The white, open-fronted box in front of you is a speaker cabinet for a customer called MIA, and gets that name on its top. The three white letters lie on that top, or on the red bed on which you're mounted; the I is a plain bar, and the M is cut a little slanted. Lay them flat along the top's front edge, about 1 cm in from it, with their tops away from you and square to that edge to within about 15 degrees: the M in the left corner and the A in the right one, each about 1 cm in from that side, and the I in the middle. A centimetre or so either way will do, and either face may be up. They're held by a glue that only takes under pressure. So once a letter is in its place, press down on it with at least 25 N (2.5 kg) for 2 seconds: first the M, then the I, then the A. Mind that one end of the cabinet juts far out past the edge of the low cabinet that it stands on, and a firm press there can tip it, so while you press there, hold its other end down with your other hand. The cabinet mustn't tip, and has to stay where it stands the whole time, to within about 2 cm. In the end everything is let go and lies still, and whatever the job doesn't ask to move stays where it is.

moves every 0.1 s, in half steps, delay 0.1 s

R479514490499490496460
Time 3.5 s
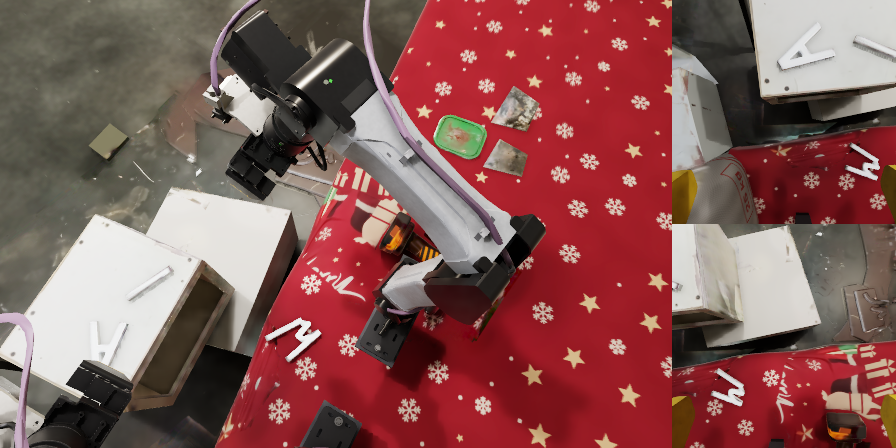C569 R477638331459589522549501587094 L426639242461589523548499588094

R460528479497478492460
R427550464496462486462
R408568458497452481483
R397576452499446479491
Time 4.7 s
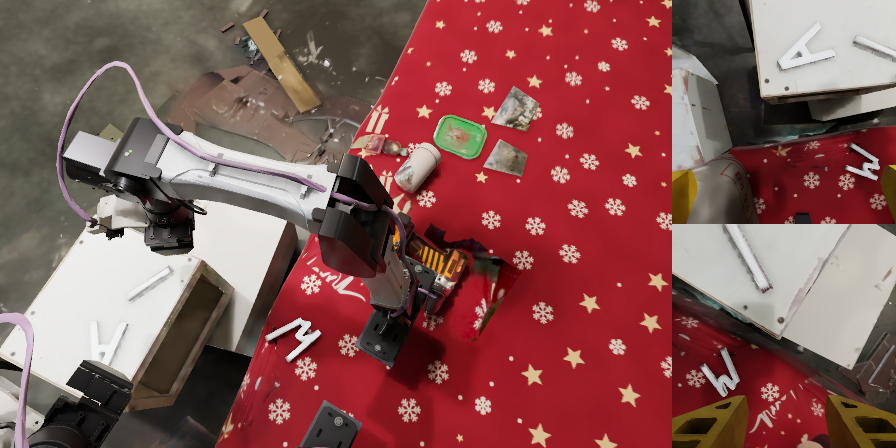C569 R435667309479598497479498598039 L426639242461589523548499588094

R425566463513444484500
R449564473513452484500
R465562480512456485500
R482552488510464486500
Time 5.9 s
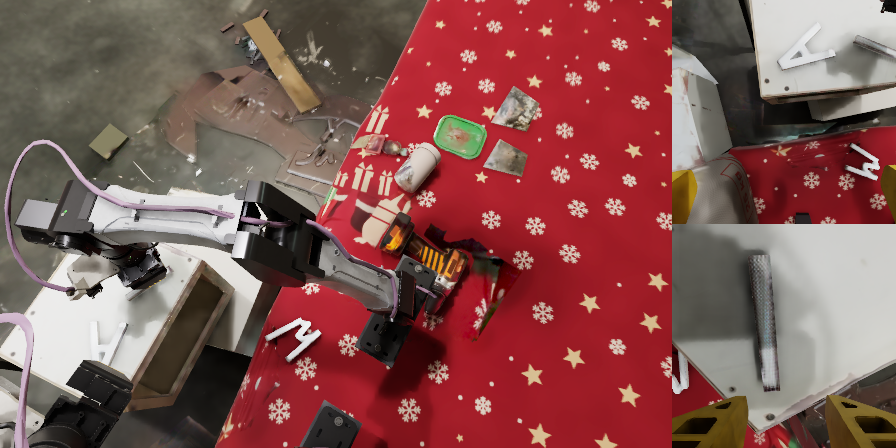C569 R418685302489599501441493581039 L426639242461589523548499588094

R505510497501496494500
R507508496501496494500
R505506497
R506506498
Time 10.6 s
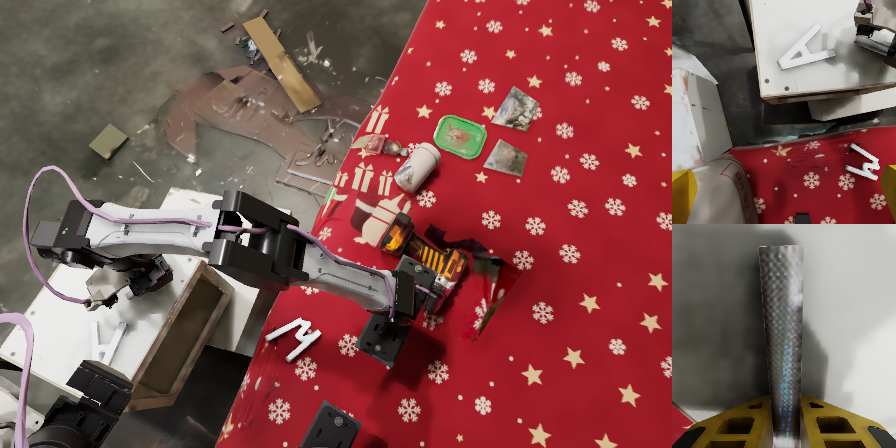C569 R420697300502600501439501580011 L426639242461589523548499588094

R496460493499518503490
R496452486498530504490
R493446478498538504490
R493456464497552502490
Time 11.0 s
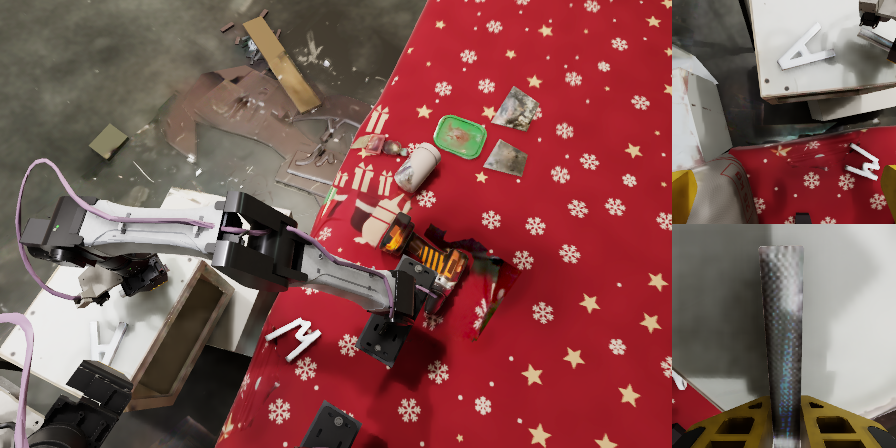C569 R420692299501600501447500585011 L426639242461589523548499588094

R493466452496562501490
R493482442496570501490
R493492438496574501490
R491500439497576502490
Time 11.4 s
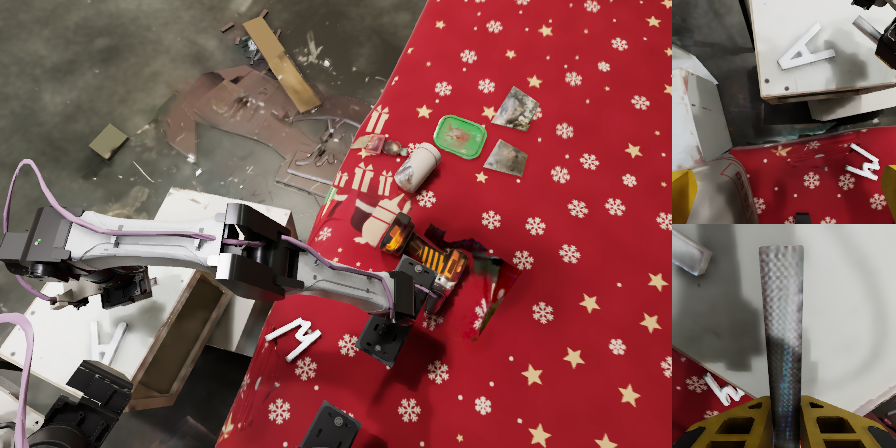C569 R418687292501600500472500596011 L426639242461589523548499588094

R486504442498578504490
R482510450499574506490
R479514457498570508490
R479520471499562510490
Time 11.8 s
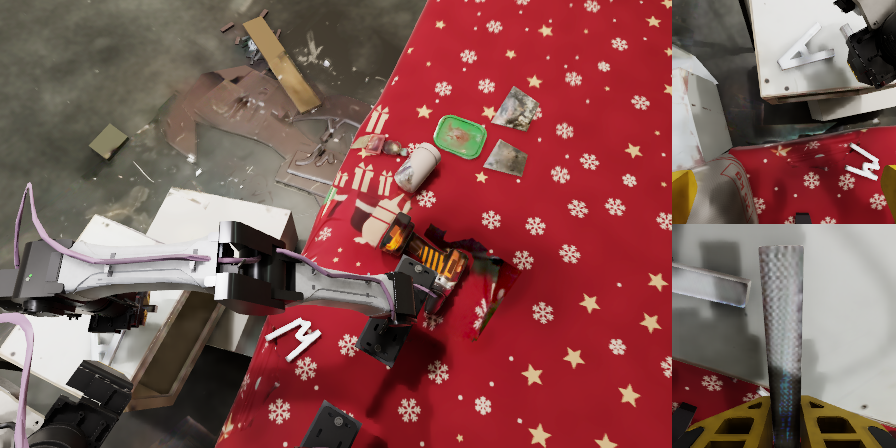C569 R419688283503600500501500600012 L426639242461589523548499588094

R479526483499556510490
R482524490499546510490
R478512495499536513490
R476502496500526514490
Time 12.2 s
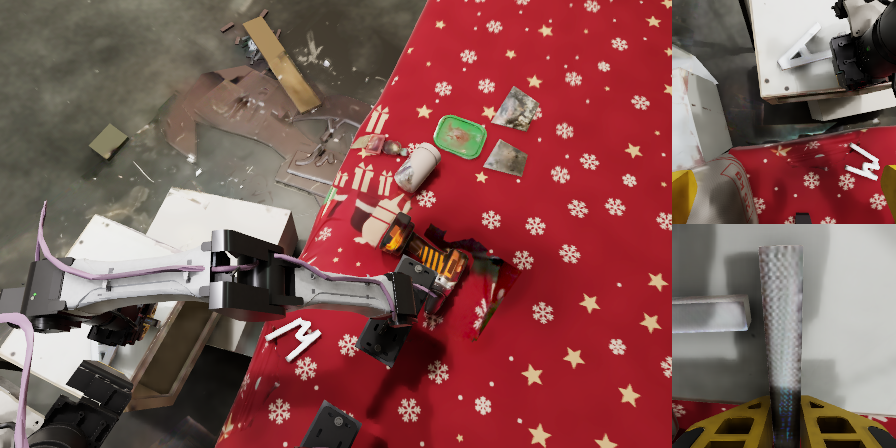C569 R418694278504600500530499595012 L426639242461589523548499588094

R478494495500518514490
R481490496499512513490
R482486498500506512490
R484484501500504512490
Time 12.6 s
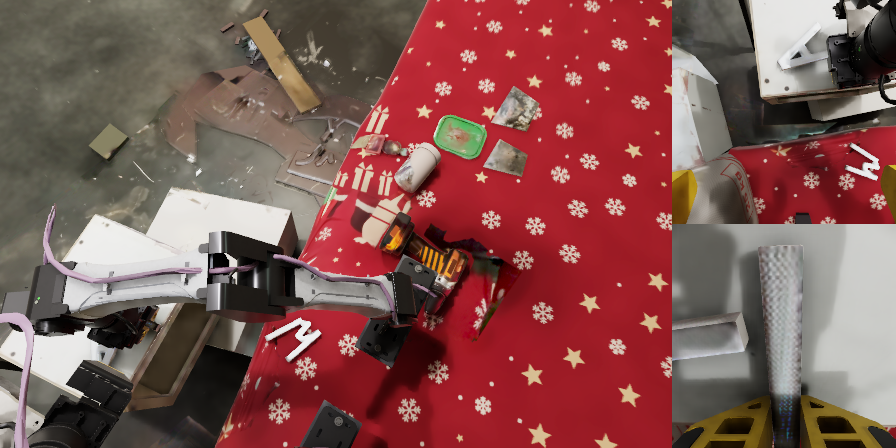C569 R418696278503600500538499592012 L426639242461589523548499588094

R484484501499502510490
R486484500499502510490
R486484500499500510490
R487484502499500510490
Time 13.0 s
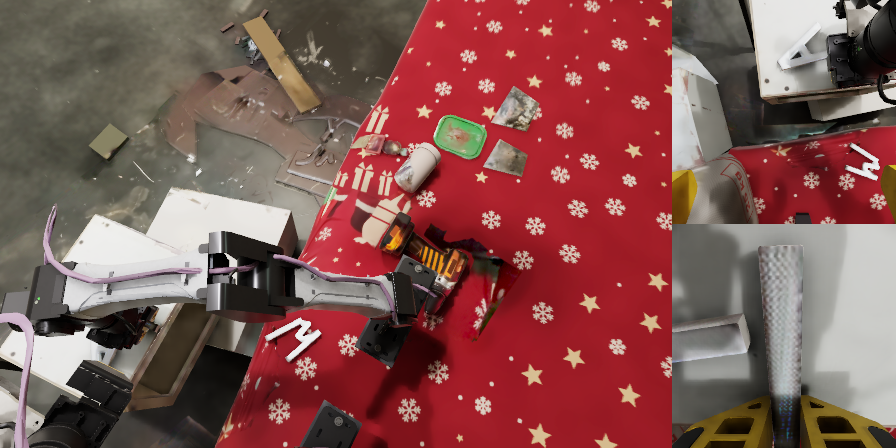C569 R417696277502600499539500592012 L426639242461589523548499588094

R489484502501500509490
R494484502500500507490
R498484501
R499486503
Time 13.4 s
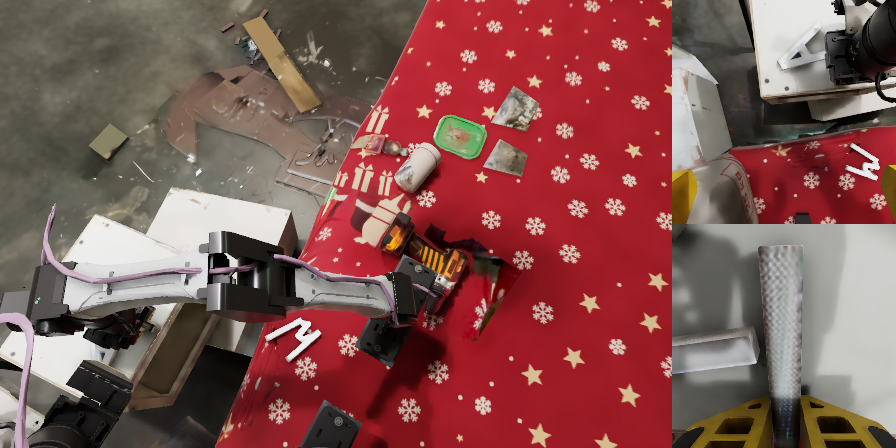C569 R416696277500600499540501592012 L426639242461589523548499588094

R499488503
R501496502
hold
hold
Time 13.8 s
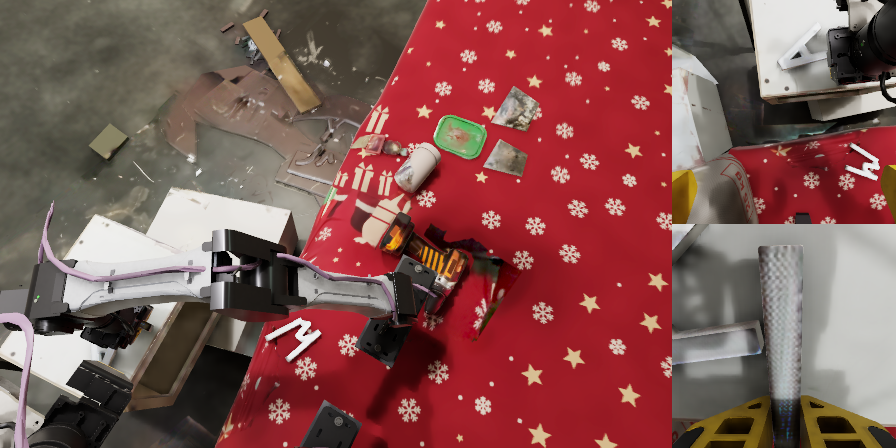C569 R415694277498600499540502592012 L426639242461589523548499588094

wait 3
R499504503
R499510503501500497490
R499514503
R499518503
R499518503
R499516503
R498512501501500497518
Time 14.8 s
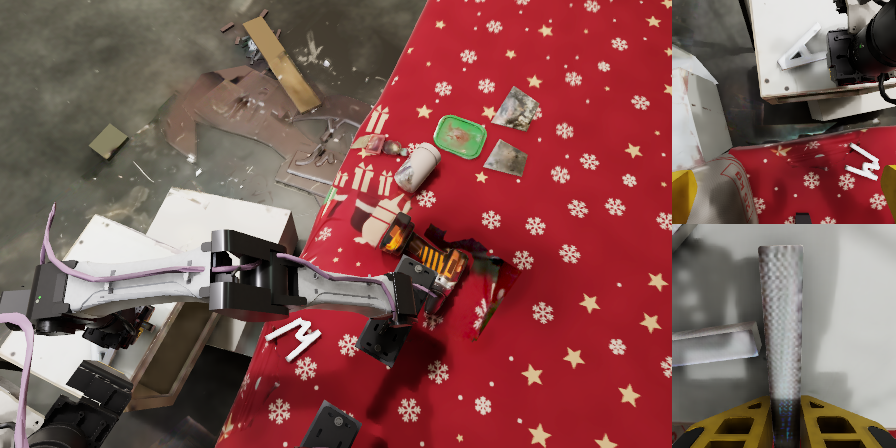C569 R416695277498600499540502592012 L426639242461589523548499588094

R498512501501500497518
R498512501501500497514
R498512501
R498512501
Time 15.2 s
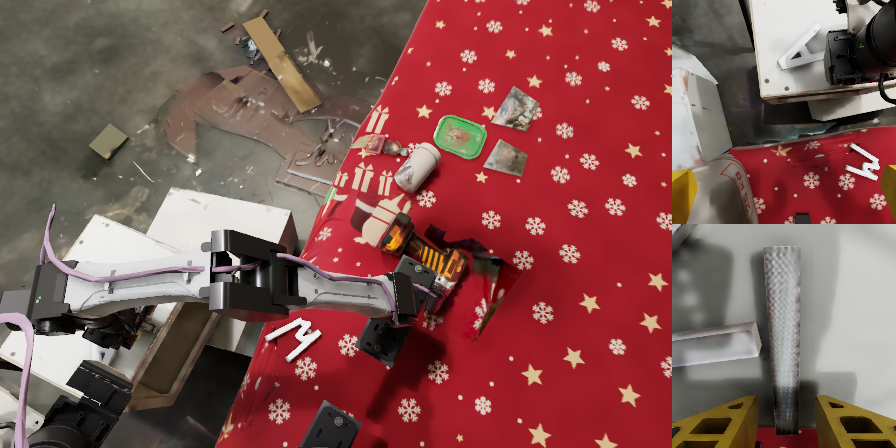C569 R416695277498600499540502592028 L426639242461589523548499588094

R498512501
R498512501
R501512502
R503514501
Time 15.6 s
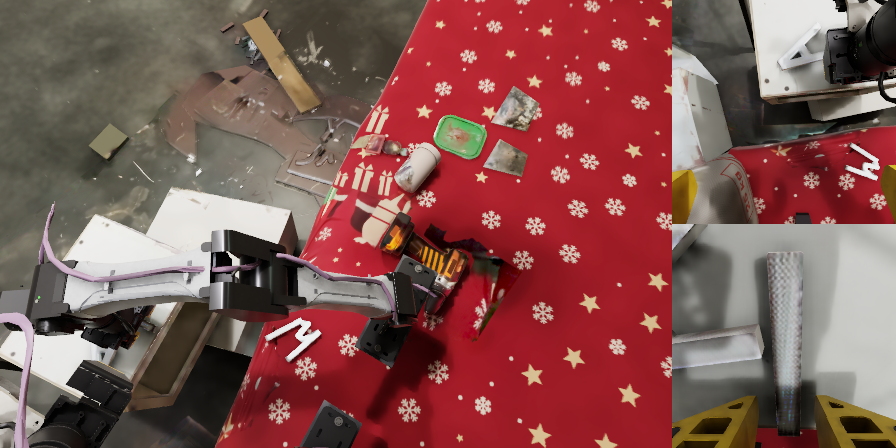C569 R415695277498600499540502592028 L426639242461589523548499588094

R503510501
R503506501
hold
hold
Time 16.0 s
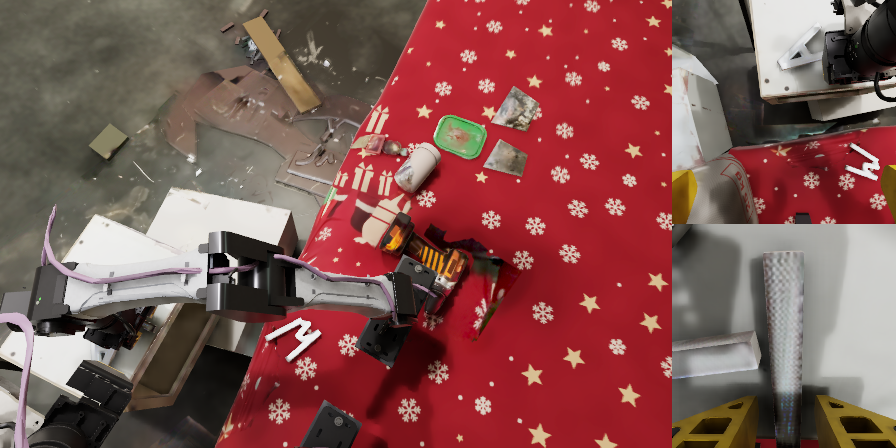C569 R415697277499600499540501592028 L426639242461589523548499588094

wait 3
R501474502501500504500
R500450500499500510500
R498432501500500514500
R496414501499500520500
R502412529499508520500 L492514513499484496460
